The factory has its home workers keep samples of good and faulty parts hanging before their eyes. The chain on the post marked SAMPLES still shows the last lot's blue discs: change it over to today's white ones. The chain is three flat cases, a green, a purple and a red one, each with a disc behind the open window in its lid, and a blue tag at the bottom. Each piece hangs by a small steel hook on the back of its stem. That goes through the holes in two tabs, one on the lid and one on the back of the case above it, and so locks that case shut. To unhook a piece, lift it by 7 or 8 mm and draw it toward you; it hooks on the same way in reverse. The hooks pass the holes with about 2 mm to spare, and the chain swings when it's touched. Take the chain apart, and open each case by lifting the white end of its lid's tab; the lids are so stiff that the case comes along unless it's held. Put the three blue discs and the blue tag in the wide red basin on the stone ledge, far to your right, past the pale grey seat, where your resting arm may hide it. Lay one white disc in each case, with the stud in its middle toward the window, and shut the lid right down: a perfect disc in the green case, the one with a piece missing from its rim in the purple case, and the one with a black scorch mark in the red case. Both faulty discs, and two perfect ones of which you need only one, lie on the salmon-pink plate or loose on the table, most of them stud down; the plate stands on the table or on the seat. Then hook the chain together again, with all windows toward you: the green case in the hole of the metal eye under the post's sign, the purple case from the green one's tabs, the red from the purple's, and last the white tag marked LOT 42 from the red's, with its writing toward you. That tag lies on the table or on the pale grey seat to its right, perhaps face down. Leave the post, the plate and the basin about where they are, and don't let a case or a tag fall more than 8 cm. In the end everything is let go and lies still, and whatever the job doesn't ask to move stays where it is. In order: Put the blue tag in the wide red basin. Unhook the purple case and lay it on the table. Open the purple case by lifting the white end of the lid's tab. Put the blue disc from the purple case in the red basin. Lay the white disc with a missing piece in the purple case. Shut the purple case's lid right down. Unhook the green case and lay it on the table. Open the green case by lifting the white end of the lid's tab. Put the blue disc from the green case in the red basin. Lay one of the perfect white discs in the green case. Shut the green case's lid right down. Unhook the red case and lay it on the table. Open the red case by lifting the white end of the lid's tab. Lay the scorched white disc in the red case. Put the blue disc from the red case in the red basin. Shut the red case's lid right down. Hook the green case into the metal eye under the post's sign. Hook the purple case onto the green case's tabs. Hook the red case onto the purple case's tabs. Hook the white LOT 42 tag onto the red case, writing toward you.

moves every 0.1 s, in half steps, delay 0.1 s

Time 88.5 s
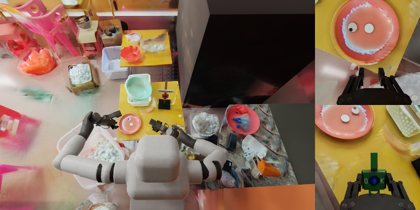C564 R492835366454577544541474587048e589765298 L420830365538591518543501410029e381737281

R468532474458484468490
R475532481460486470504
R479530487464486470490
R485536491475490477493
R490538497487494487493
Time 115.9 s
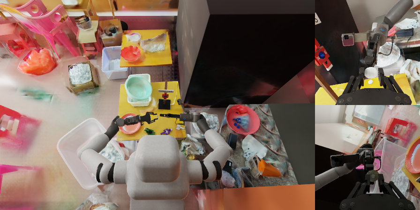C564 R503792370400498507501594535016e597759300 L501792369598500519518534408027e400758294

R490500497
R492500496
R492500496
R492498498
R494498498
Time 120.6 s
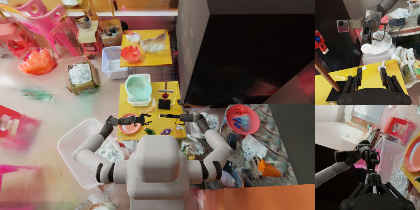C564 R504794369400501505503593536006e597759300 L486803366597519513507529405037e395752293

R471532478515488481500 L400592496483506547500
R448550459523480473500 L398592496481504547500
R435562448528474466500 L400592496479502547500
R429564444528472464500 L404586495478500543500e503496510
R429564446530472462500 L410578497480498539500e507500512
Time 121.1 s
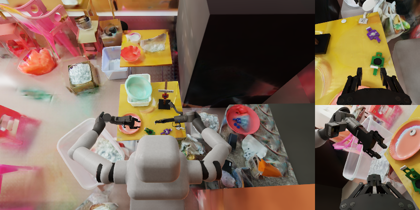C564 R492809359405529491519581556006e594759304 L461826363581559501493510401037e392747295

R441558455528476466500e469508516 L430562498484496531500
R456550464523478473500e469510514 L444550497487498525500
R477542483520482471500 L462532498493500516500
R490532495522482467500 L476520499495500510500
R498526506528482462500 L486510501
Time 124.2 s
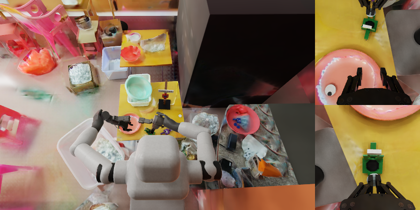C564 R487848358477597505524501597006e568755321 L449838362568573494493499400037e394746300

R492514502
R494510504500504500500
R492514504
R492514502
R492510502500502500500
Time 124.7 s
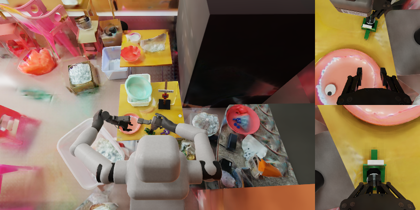C564 R485852358477597505526501596006e564757320 L449838362568573494493499400037e394746300

R496508500
R496508500
R500512502
R500512500e496494506
R502506498e498492506
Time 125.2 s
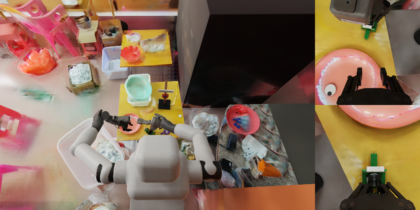C564 R483855358476597505528502596006e562757319 L449838362568573494493499400037e394746300

R502500504
hold
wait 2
R502500504
R502500502
R500502500
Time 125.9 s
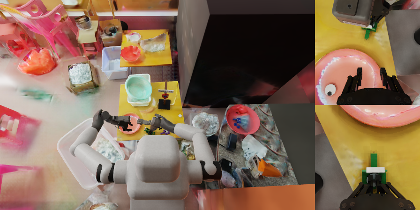C564 R484856358477597505527501596006e561757320 L449838362568573494493499400037e394746300

R500504500
R500504500
R500500500
hold
R500498500
R500496498
hold
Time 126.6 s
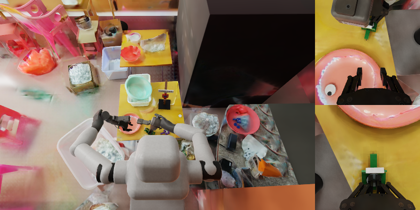C564 R484856358477597506527501596006e561757320 L449838362568573494493499400037e394746300

hold
hold
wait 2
R500498502
R502496502500500500514
R500496500500500500508
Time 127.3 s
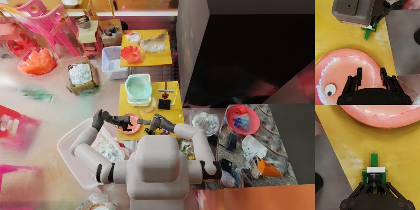C564 R484855358477597505527501596009e562756320 L449838362568573494493499400037e395746301

R500490500 L518508503500506498500
R500482500 L536518506500512496500
R504474502502500508522 L561528511500518496500
R508470500505500516522 L571534514500524496500
R516468495505502520514 L567532514500522496500
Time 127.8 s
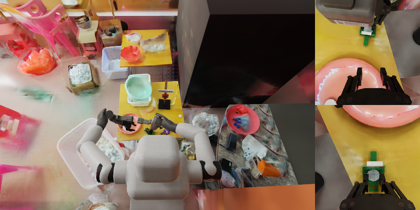C564 R485850359472596507527500596033e568756319 L459844363569571485480499402037e405750307

R515464489505502524500 L555528515500516498500
R512472491505500520500 L536530506500510500500
R508480494503500512500 L532530502
R500490494500500506500 L522526497
R498496498 L518522497
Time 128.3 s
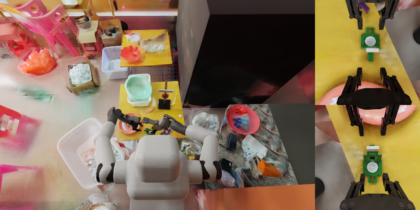C564 R488844357460591511528501596035e580756316 L468850364568570480473499404037e422755315

L510512497
L506504498
hold
hold
hold
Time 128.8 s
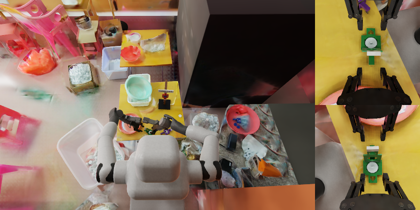C564 R488844357460591511528501596035e581757315 L470852364568570480473499404037e426756315

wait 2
R484498503505500516500 L516510495502500498500
R468494508510500532500 L529520488
R472496508510500534500 L533518484
R472496508510500534500 L527512488
R474500507507502526500 L524508493
R480504505505502518500 L520506495
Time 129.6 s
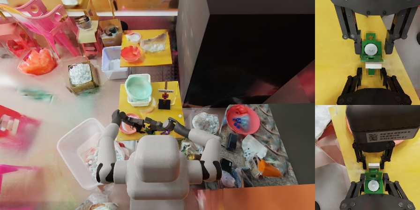C564 R479842359436575517527501596035e584759311 L475856362569570481473500404037e427758315

R480500507505500514500 L516504495
R484500507500500506500 L510502497
R486502505 L504502498
R486500505
R488500507
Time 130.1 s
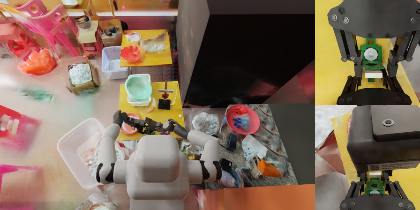C564 R475842360430569519527501596035e582762309 L478856361569570480473500404037e428758314

R488500509
R490500507
R496500504e494506494 L500500500502502500464
Re498506494 L500500500502502500464
L500498500500500500477
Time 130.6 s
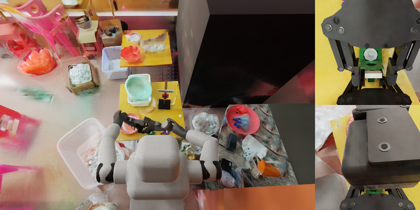C564 R473842361430569519527501596035e580762310 L478857361568570480472500404017e428758314

L500498502500500500489
L500500502500500500489
L500500502500500500489
R500500500500500500478
R500500500500500500478 L500502502
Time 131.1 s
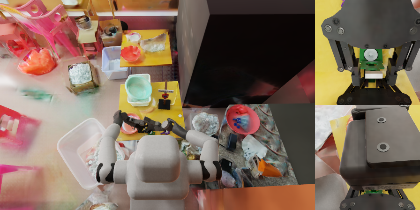C564 R473842361431569519527501596032e580763309 L478857361568570480472500404012e428758315

R500500500500500500486 L500502500
R500500500502500500492
R500500500502500500492
R500500500500500500492
hold
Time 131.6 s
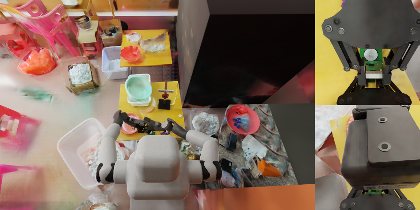C564 R473842361431569519527501596022e581762309 L478857361569570480472501404012e429758315

hold
R516494495498500494490
R534486490497500488490
R541486490497500486490 L496500502
R541490490497500488490 L492500504
R543498490497500488490 L490502505
R545504487495500486490 L488502505
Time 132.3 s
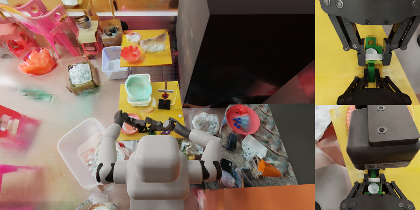C564 R481840359438576517528500596022e586760309 L480856361569569480471501404012e429758314

R543512488495500486490 L486502503
R543518488495498486490 L486502503
R543528488495500486490 L486502503
R543536490497500486490e507504490 L486502505
R541544490497500484490 L486502505
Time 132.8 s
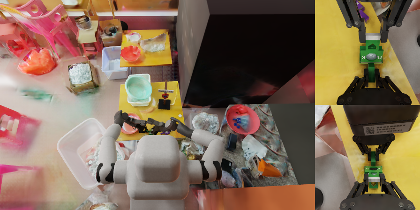C564 R489842357445582515527501596022e589758309 L480857361569570480472501404012e429759314

R539552490493502484490 L490500505
R532558490493502482490 L492500502
R524560491495502482490 L494500500
R512536493497500490490 L496500498
R506516494
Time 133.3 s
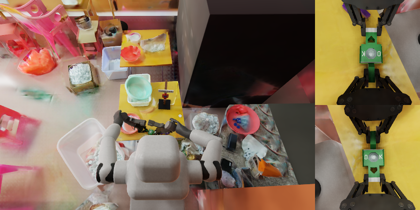C564 R495852356455588512528501596022e586760309 L478857362569570481472501404012e429758315

R504508496500500498514 L500500498500500500519
R504506496500500498506 L500500498500500500519
R504504496 L500500498500500500516
hold
Le504494506
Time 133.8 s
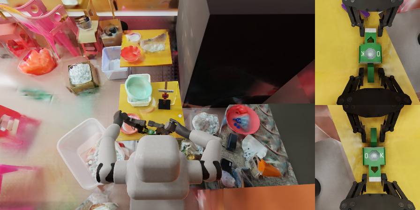C564 R495854355456589512528501596028e585760309 L478857361568570481473501404030e428758314

Le506494508
L496500500
R482484505502500508500 L474488507
R461466510505500514500 L453478515
R465472512503500512500 L445472521
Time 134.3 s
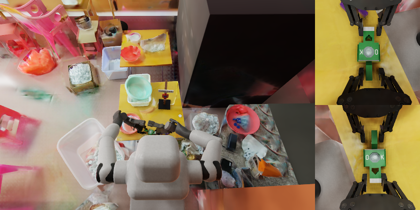C564 R492851356452587513527500596028e585760309 L474856361568570480472500404030e426757315

R476486507500500506500 L455474521
R488494507 L465480516e505492510
R482498509 L483488511e508496508
R479502511e480510499 L494494506e510498505
R484502507e486510497 L498496504e512498505
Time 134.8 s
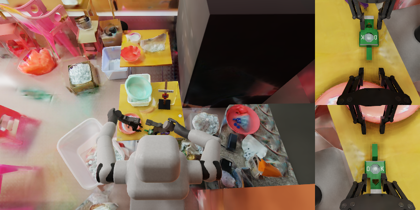C564 R488850357450586513527501596028e583761310 L467852364568570481472500404030e424755316

R492506502 L500496504e512498505
R496508502 L500496504e512498505
R494508502 L502496504e510498505
R498512500 L502496504
R500514500 L500498502
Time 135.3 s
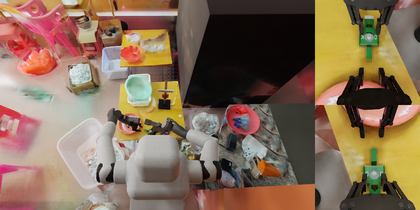C564 R486852358450585514528501596028e580762309 L467852364568570480472500404030e424755316

R500510498 L500496504
R500512498 L502496504
R500514498 L502496504
R500512496 L502496504
R500506496 L500496504
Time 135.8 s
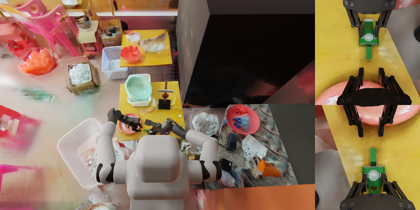C564 R486854358450585514528501596028e579763309 L467852364568571481472500404030e424755316

R500504496 L502496504
R500504496 L502496504
R500504496 L502496504
R502504496 L502496504
R502502496 L502496504
R502502496 L502496504
R502504496 L502496504
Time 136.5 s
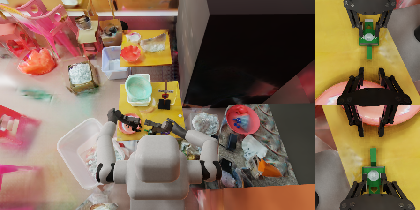C564 R486854358450585514528501596028e579763309 L467852364568571481473500404030e424755316

R502504498 L502494504
R502502498 L502494504
R502504498 L500496504
R502504498 L500496504
R502502498 L500496504
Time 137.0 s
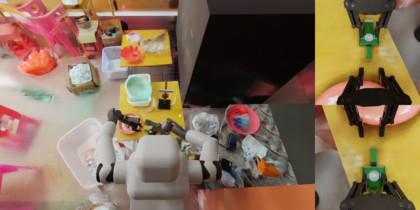C564 R486854358449585514528501596028e579763309 L467852364568571481472500404030e424755316

R502502498 L502496502
R502504498 L502496504
R502502496 L500496502e508498504
R502502498 L500496502
R502504498 L500496504e508500504
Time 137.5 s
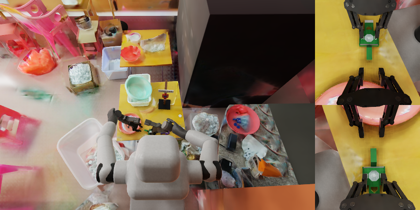C564 R486854358449585514528501596028e579763309 L467852364568570481472500404030e424755316

R502504498 L500496504e510500503
R502502498 L502496504
R502502498 L500496504e510500503
R502504498 L500496504
R502502498 L502496504
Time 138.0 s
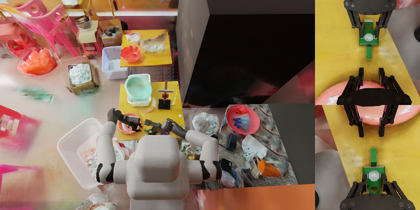C564 R486854358449585514527501596028e579763309 L467852364568570481473500404030e424755316

R502502498 L502496502
R502502498 L502496502
R502502498 L500496502e510500503
R502502498 L500498504e512500503
R502502498 L500498504e512500505
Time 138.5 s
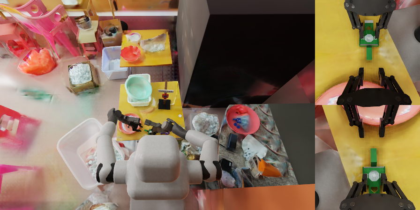C564 R486854358449585514527501596028e579763309 L467852364568570481472500404030e424755316

R502502498 L500496504
R502502498 L500496502
R502502498 L500496504
R502502498 L500496504e508500504
R502502498 L500496504
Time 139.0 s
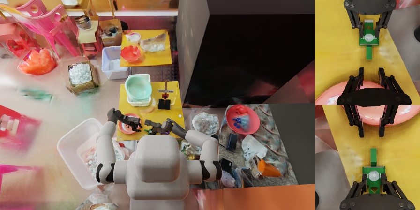C564 R486854358449585514527501596028e579763309 L467852364568570481473500404030e424754316

R502502498 L502496504
R502502498 L502496504
R508482496 L492490502500496502500
R516462493 L480482503500490504500
R514442507508504508537 L470480502500488506500
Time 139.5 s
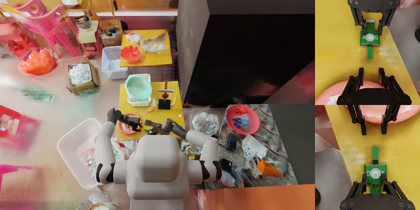C564 R488851356450586512527502596028e583762307 L465851364568572483477499403030e418752315

R509430524517510513537 L474480501500488506500
R508428532529518520525 L468474502500484506500
R504424540539524526507 L458470502498478508500
R508428540540526528500 L454468503499476510500
R506426540540528530500e524524429 L458466502501478510500
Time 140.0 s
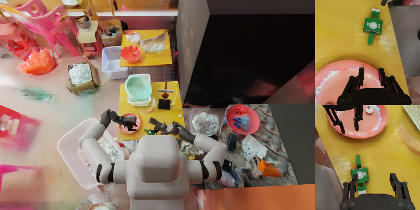C564 R490833366441567545545481587064e593763298 L455847364563577494495497400030e400744307

R512428539540528528500e514524431 L438452503501466514500
R516430535540528528500 L416442505499456520500
R524430539538530528500 L412440503499456520500
R526434533534532528500 L426442504501460516500
R532434532530538528500 L444454503501468512500
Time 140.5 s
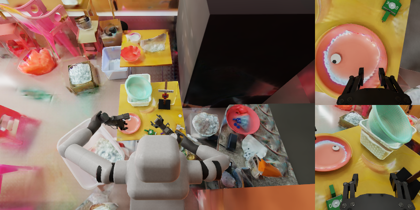C564 R494816375444533576570469565064e595768285 L436836365549586512528498404030e385733295

R536436528524542531500 L456464502501476510500
R541436526522542531500 L476476503500486506500
R545436526522542531500e452530461 L488484505500492502500
R547436525522542531500e444530465 L498490504
R549438523522544531500 L500492504
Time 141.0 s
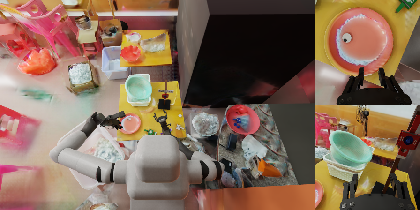C564 R505796383477498597596483523064e586775276 L428831365540590519543500410030e380728288

R545448522520538527500 L502494504
R537456518515532523500 L502494506
R527470517511522515500 L502494506
R513482515509514510500 L502494504
R511486525504508504500 L502496504
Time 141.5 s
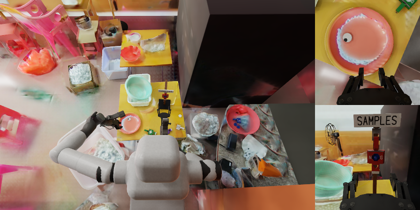C564 R513787386502483599600499498064e575779274 L428831365540590519544500410030e380727288

R508484538 L502496504
R508484540 L502496504
R506488534e487500511 L502494504
R503492520e490502503 L502496504
R504496508 L500496504
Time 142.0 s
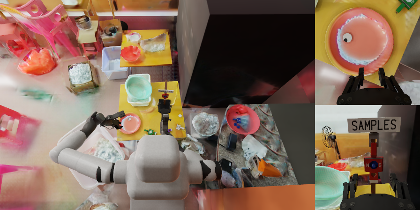C564 R514784393504482598600500496064e572779277 L428830365540590519544500410030e380727288

R502500504 L502496502
R502498504 L502496502
R502498502 L500496502
R502496502 L500496502
R502496502 L500496504
R502496502 L502496504
R502498502 L502496502
R502498502 L502498502
hold
L502498502
L502496502
L502496502
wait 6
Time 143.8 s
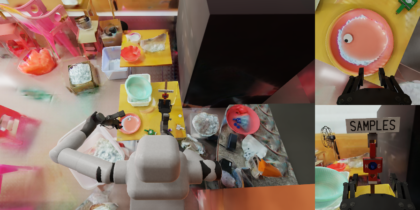C564 R515784394504482598600500495064e571779278 L428830365540590519544500410030e380727288

R501496524
R500492542498498502500
R502488544
R502492534
R502496528
R503498518
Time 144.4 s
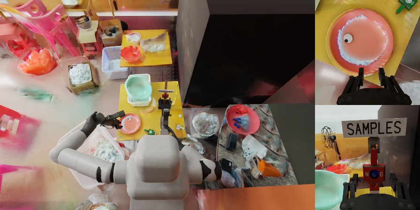C564 R514782402504483598600501497064e570778282 L428830365540590519544500410030e379727288

R503498516
R501500516
R501496516
R501498512
R500500508
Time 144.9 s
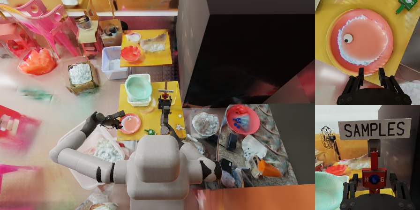C564 R515782406504483598600501496064e569778285 L428830365540590519544500410030e379727288

R502500504
R502500502500500500477
R500500500500500500477
R500500500500500500485
R502500500500500500493
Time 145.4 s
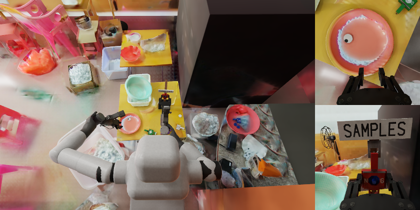C564 R515782407504483598600501496048e569778285 L428830365540590519544500410030e379727288

R502500500500500500493
R500500500500500500493
R500492500
R502486500
R502488500
R502496500
hold
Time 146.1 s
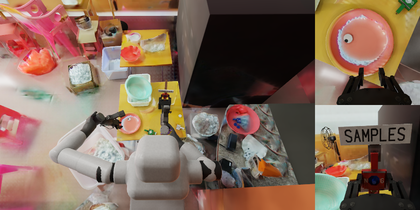C564 R515780407503483598600501497048e569778285 L428830365540590519544500410030e379727288

hold
R502500496
R501500490
R499500490
R497500490
R497500486
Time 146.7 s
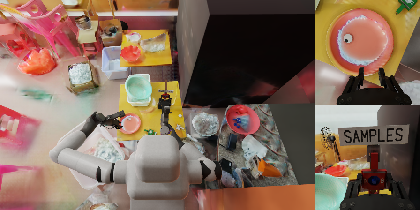C564 R515780405504483598600501496048e570778284 L428830365540590519544500410030e379727288

R497500488
R497500490
R497498488
R497498488
R497500490
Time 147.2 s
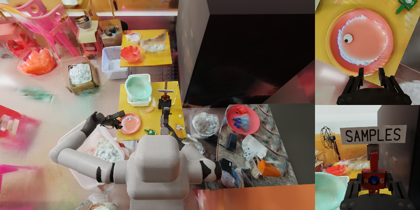C564 R515780403504483598600501496048e570778283 L428830365540590519544500410030e379727288

R498502492
R498504492
R497502490
R499500490
R498500492
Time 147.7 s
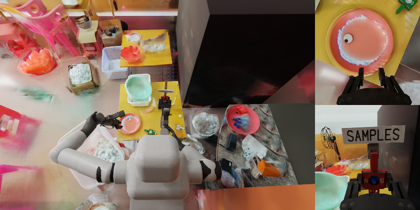C564 R515780401504483598600501496048e571778281 L428830365540590519544500410030e379727288

R498502496
R498502498
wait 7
R499502480
R498500462
R494504462
